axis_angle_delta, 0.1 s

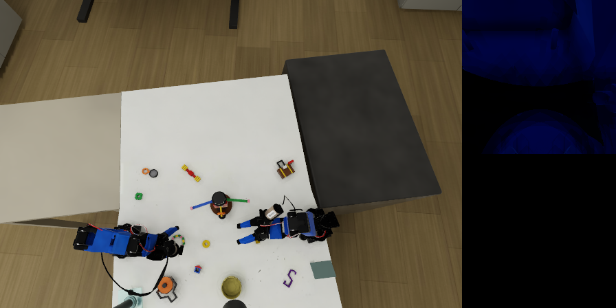R 1 -66 61, 3 98 -20, 86 -12 -49, 47. L -27 155 44, -12 -49 -86, 97 -24 0, 65. Camera -25 -43 894, 33 -1 -94, -8 -100 -1

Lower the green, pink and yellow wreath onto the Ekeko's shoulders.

right position: 0.0 0.0 0.0; rotation: -0.94 0.03 0.34 0.1; gripper: 4.7
left position: -0.1 0.1 -0.4; rotation: 0.97 -0.24 -0.02 0.3; gripper: 6.6
